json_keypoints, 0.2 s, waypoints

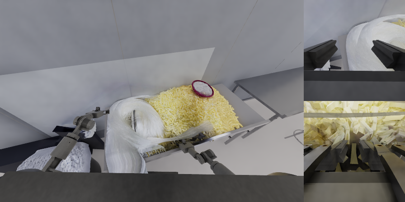R 513 -257 24, 65 17 -74, 25 -97 0, 27. L 697 467 257, 74 -1 -68, 0 -100 1, 74. Base. Camera 109 3 1048, 67 1 -74, 1 -100 0
{"right": {"points": [434.6, -276.9, 112.3, 507.2, -233.8, 23.8, 519.0, -279.6, 23.9]}, "left": {"points": [608.9, 467.9, 338.4, 697.5, 420.2, 257.9, 697.1, 514.3, 256.7]}, "base": [0.0, 0.0, 0.000]}

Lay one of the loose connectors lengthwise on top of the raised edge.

{"right": {"points": [435.5, -276.4, 113.2, 505.4, -234.4, 22.2, 517.0, -279.4, 22.2]}, "left": {"points": [608.9, 467.9, 338.4, 697.5, 420.3, 257.7, 697.0, 514.5, 256.6]}}
